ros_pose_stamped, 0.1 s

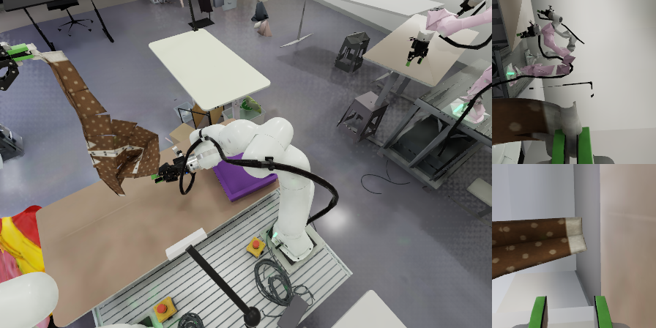R 504 22 151, 20 98 -10, -2 -10 -99, 36. L 484 116 808, 7 -99 -7, 1 -7 100, 9. Camera -212 -10 1081, 47 -33 -82, -57 -82 0
right_pose: {position: {x: 0.5041, y: 0.0218, z: 0.1505}, orientation: {x: -0.740, y: 0.073, z: -0.067, w: 0.666}}
right_gripper: {position: 0.0358}
left_pose: {position: {x: 0.4843, y: 0.1164, z: 0.8082}, orientation: {x: 0.731, y: 0.029, z: 0.023, w: 0.681}}
left_gripper: {position: 0.0092}

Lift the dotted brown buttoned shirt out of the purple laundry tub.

right_pose: {position: {x: 0.5183, y: 0.0760, z: 0.1415}, orientation: {x: -0.739, y: 0.076, z: -0.072, w: 0.665}}
right_gripper: {position: 0.0348}
left_pose: {position: {x: 0.4844, y: 0.1163, z: 0.8080}, orientation: {x: 0.731, y: 0.029, z: 0.023, w: 0.681}}
left_gripper: {position: 0.0000}
